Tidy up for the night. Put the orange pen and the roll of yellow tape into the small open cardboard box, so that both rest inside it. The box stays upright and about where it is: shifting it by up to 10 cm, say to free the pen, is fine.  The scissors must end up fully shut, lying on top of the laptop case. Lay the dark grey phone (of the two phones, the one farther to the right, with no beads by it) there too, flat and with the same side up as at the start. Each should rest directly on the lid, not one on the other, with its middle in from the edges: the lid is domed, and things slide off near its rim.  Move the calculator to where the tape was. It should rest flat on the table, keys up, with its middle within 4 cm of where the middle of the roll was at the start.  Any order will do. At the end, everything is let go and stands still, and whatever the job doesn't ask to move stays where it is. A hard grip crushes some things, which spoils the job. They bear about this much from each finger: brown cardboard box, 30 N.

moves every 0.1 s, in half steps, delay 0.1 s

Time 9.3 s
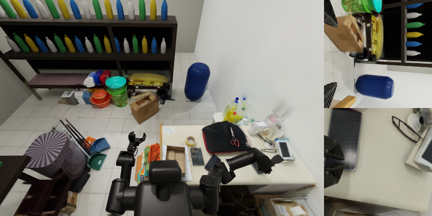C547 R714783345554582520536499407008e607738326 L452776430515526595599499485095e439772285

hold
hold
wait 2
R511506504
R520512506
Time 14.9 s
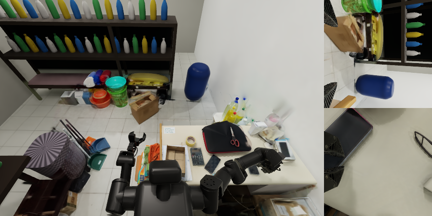C547 R710787348526593525560505420023e620725322 L452776430515526595599499485095e439772285

R479504497498446496537e485564463
R475508503502446495527e483560464
R473512508508446494538
R474514506507446492527
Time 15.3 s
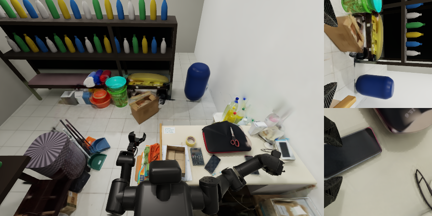C547 R705786352516591538587505451062e618737314 L452776430515526595599499485095e439772285

R480516500507452492527
R485518501509456491516
R492516497510466493509
R495516494506472495500
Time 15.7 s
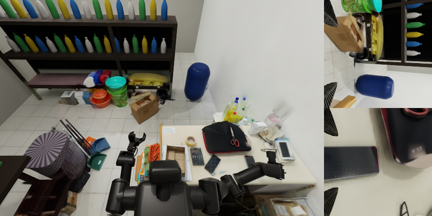C547 R702788354506587549599501485093e616744306 L452776430515526595599499485095e439772285

R499512494503486496500e508506470
R503506492e506504480
R504504489
R502500495
